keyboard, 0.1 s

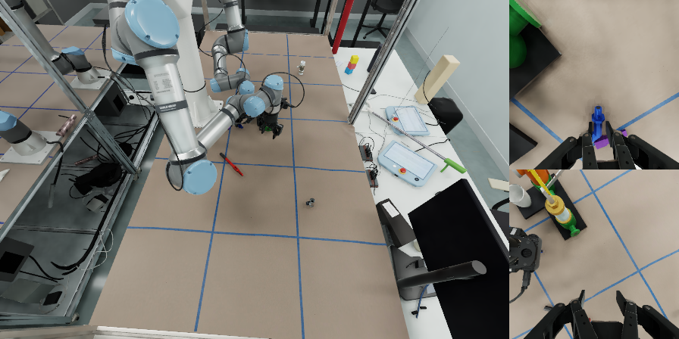R 85 838 792, 0 100 0, 83 0 -56, 66. L -93 986 1022, -21 97 16, -63 -1 -77, 29. Camera 1009, 1 83 56, 100 -1 0

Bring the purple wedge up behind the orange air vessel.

R> x1
